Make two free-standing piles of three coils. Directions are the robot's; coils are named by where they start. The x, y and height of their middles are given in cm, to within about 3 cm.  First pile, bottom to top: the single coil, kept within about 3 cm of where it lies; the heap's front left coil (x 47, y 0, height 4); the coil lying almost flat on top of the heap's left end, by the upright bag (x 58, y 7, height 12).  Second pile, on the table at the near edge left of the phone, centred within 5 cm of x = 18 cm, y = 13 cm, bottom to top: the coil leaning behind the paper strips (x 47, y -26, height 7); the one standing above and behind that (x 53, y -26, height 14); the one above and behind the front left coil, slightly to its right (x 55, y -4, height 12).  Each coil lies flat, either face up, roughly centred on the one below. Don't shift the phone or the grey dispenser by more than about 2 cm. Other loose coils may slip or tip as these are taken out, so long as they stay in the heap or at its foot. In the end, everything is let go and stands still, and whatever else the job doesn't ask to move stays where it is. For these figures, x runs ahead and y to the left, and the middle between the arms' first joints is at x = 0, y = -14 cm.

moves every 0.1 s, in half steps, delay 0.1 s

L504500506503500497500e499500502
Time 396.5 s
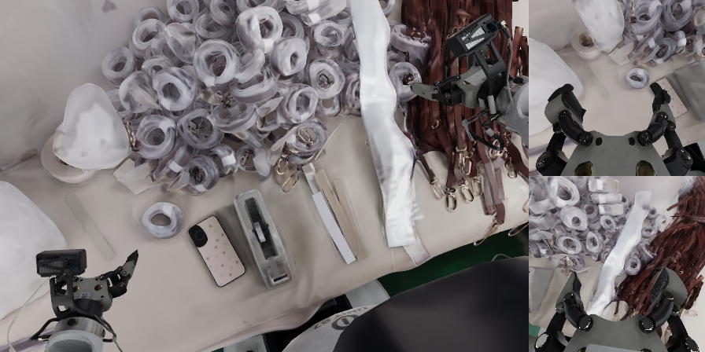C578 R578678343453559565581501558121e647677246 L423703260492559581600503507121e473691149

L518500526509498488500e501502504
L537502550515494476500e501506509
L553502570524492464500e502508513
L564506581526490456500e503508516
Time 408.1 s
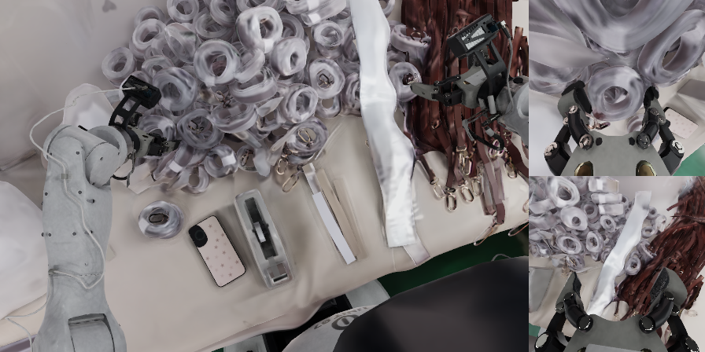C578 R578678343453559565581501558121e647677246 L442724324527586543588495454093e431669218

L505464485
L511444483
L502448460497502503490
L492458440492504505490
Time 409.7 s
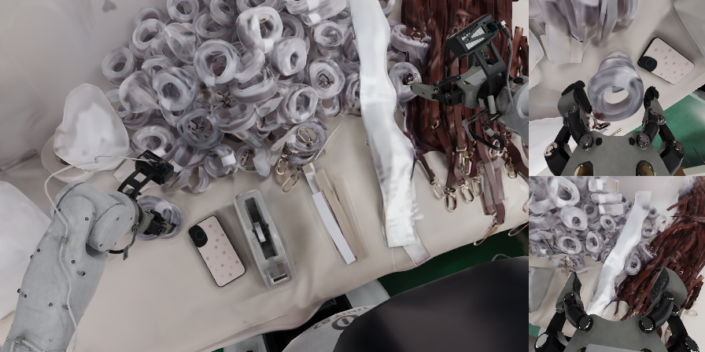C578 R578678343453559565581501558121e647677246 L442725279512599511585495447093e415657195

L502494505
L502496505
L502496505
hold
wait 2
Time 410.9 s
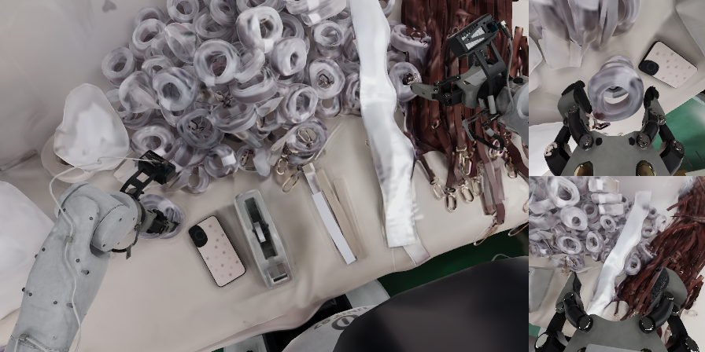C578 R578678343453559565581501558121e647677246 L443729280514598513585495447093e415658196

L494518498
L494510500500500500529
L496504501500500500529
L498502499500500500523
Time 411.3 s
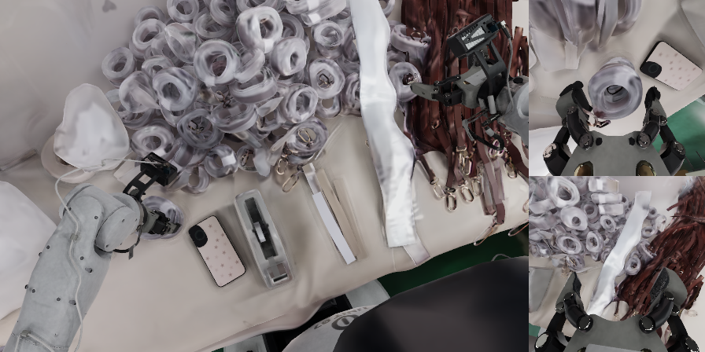C578 R578678343453559565581501558121e647677246 L442732280514598513585495447106e415657196

L498502499500498500506e497492501
Le497492501
L496502499
hold
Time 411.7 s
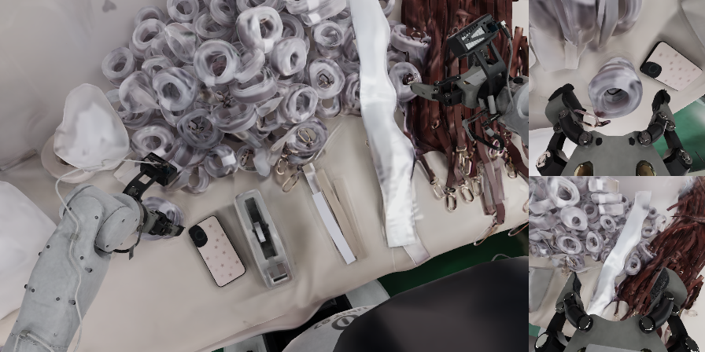C578 R578678343453559565581501558121e647677245 L442732280514598513585495447120e415656196

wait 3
R490508492503500499500 L497482497
R480516484503502497500 L496464494
R455536465506502496500 L481428493505500498500
R439550452508502495500 L467404490512498496500
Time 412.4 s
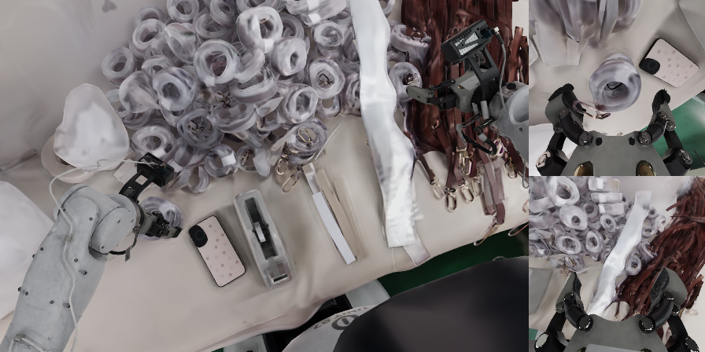C578 R575680341455558568583498556121e647678244 L441727279514598513585494448120e413653194

R420566435509502493500 L434394489529492491500
R411570427512504491500 L416396486542488485500
R405574421512502491500 L404408478541484487500
R405576421511500493500 L415418477536486488500
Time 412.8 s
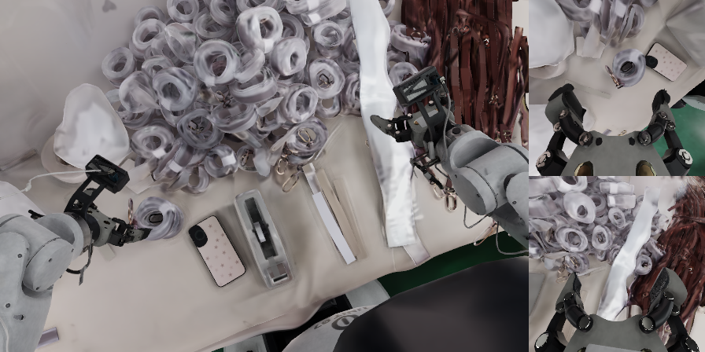C578 R561692331462554575585488551121e645682239 L428707277521591535588498452120e410640178

R404578431511500493500 L438442482525492490500
R404584437511502493500 L456462486515494493500
R405592451509502493500 L481484493508496496500
R408600460506502494500 L492498497
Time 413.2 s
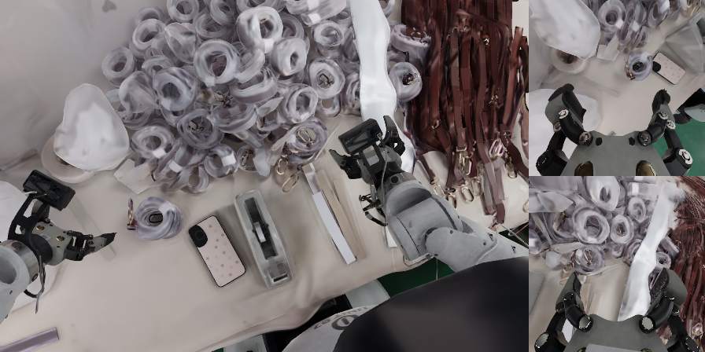C578 R544707319468548582586478547121e635691237 L417696274525582551590500457120e411628165

R420594475508502495500
R430586481506502494500
R453562489504502495500
R466542494e456520469
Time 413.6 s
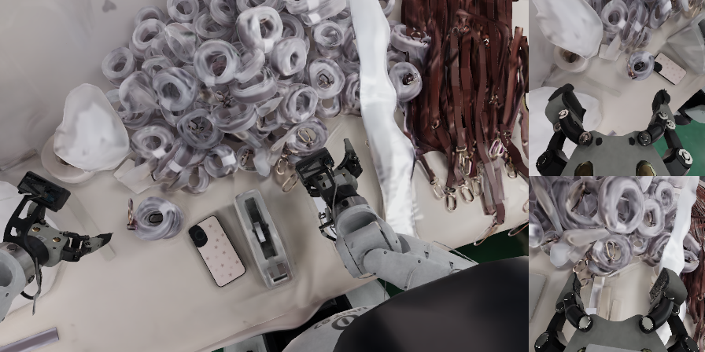C578 R528726314471545585585471544121e621699233 L416695274524582552591500458120e411627164

R485518499e475512474
R497510497
hold
hold
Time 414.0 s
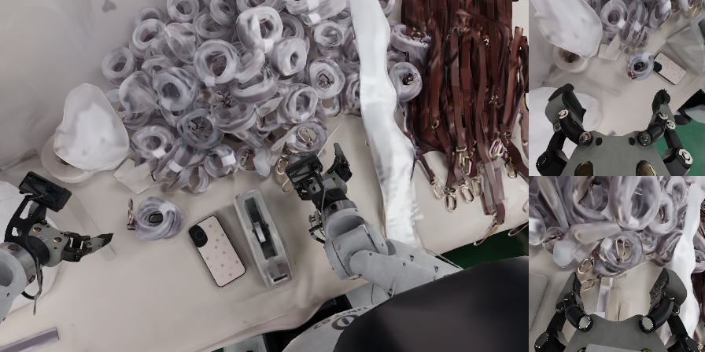C578 R526728314472544585585471544121e617701231 L417696274524582552591500458120e411628164

hold
R501506515504500501500
R500512530508498503500
R496524552508498503500
R493530566507500505500e474506512
R491524559e469508510
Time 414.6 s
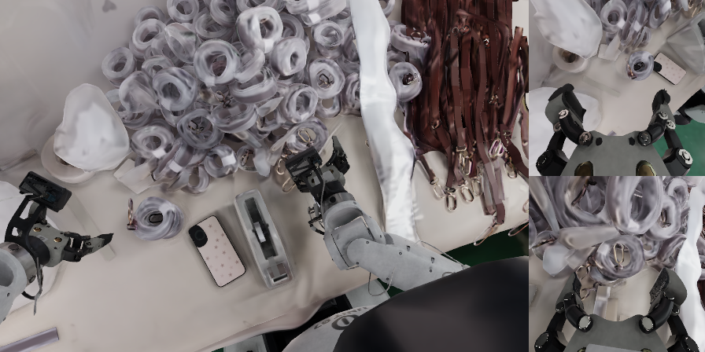C578 R525732323469539587585471543121e615702232 L417696274524582552591500458120e411628164

R491518542
R491510531
R491508524
R495504515500500500460
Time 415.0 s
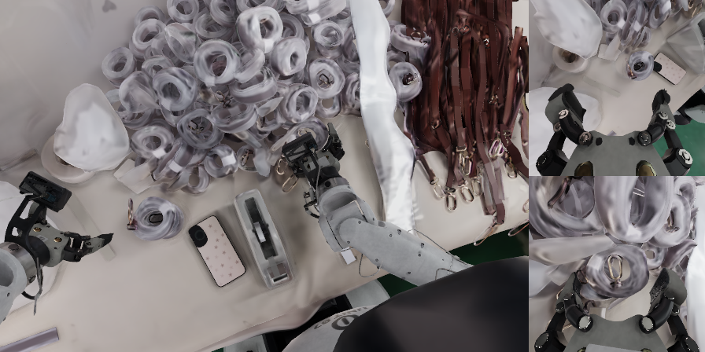C578 R524735329470539587586472543121e611703234 L417696274524582552591500458120e411628164

R498500506500500500460
R499498502500500500461
R497498501500498500463
R497498501500498500463
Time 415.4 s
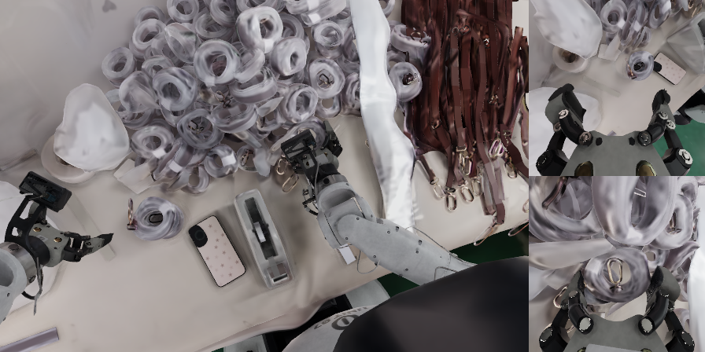C578 R524735330470539587586471543108e610703235 L417696274524582552591500458120e411628164

R497498501500500500463
R500498500
hold
R503494491
R509488480
R519480460
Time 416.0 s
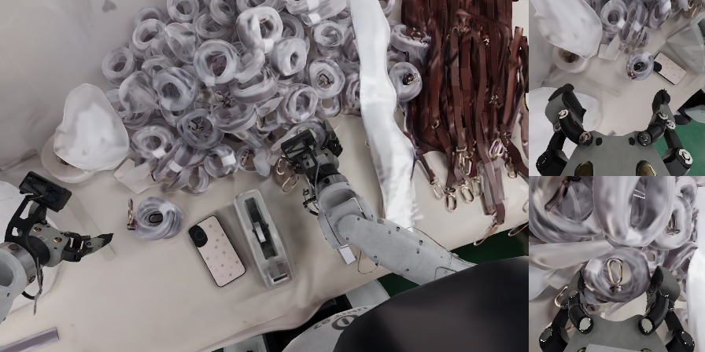C578 R524734329469538587586471543108e611702235 L417696274524582552591500458120e411628164

R526476446
R511458440494486494490
R494442440487474489490
R471414438483460483490
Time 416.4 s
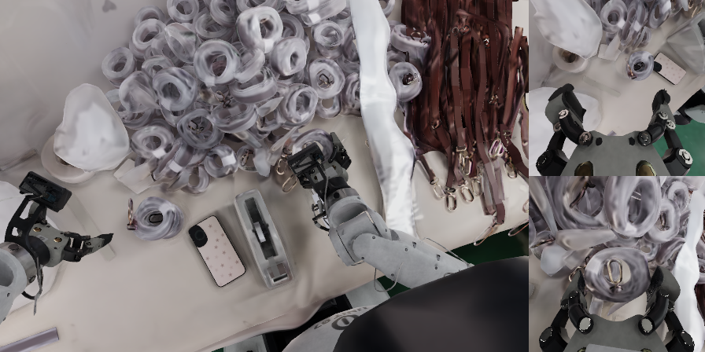C578 R526728319465543583582470549108e618701233 L417696274524582552591500458120e411628164

R453400430478448479490
R433408420478446479490
R420430416480450480490
R404462406480456484490
